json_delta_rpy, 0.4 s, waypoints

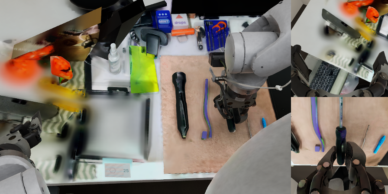R 288 -204 49, -2 1 -100, -52 -86 0, 17. L 459 251 222, 81 -11 -57, -14 -99 -1, 121. Camera 74 194 842, 41 -28 -87, -57 -82 0

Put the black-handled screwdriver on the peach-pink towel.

{"right": {"position": {"x": -4.5, "y": -6.6, "z": -32.0}, "rotation": {"roll": -0.1, "pitch": 0.2, "yaw": -2.0}, "grip": 0.26}}
